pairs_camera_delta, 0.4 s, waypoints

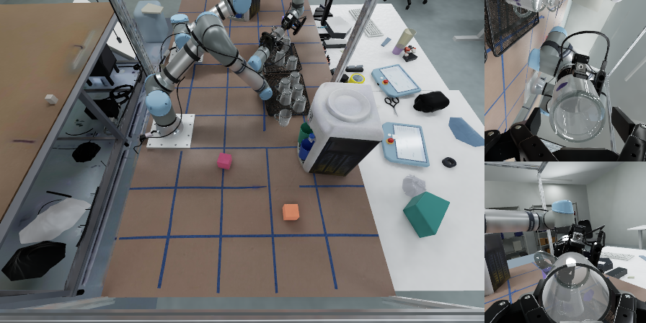R 215 -777 1297, 50 -76 41, 86 49 -12, 73. L 233 -807 1312, -49 77 -41, 31 -28 -91, 87. Camera 1004, -2 -48 -88

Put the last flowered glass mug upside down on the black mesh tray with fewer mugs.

R: position x=+2 y=-3 z=+2 rotation rx=+0.0 ry=+0.0 rz=+0.1 grip=-40 | L: position x=-3 y=+4 z=-3 rotation rx=+0.0 ry=+0.1 rz=+0.0 grip=-4
